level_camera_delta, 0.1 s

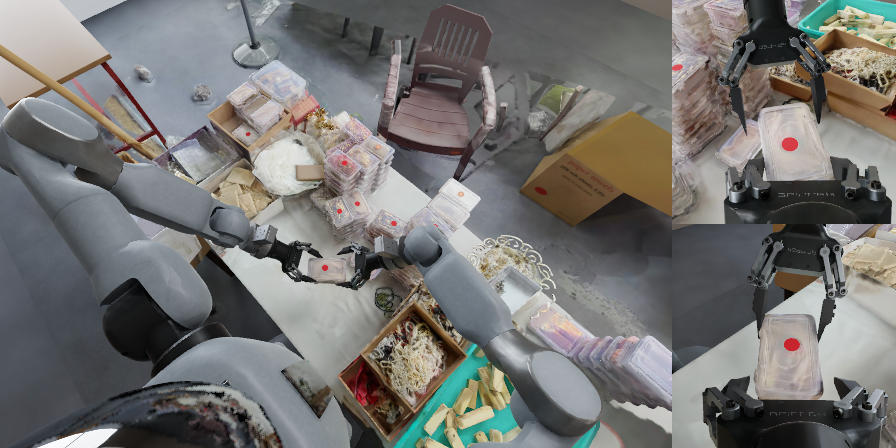R 4 889 258, -71 71 2, 3 0 100, 91. L -49 883 256, 72 67 -17, -23 0 -97, 70. Camera 1067, 0 91 42, 100 0 0

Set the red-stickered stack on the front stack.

R502497499499500500501 L489498501500498500482
